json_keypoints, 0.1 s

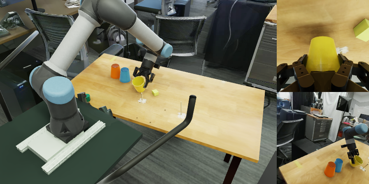R 537 -19 62, -63 0 -77, 0 -100 0, 66. Camera -427 -711 909, 64 47 -61, 59 -81 0
{"arm": {"points": [612.7, -19.1, 154.9, 536.8, 23.9, 62.0, 536.8, -62.3, 62.0]}}

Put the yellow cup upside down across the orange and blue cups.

{"arm": {"points": [587.4, -10.2, 187.6, 544.1, 12.8, 75.6, 544.1, -33.5, 75.7]}}
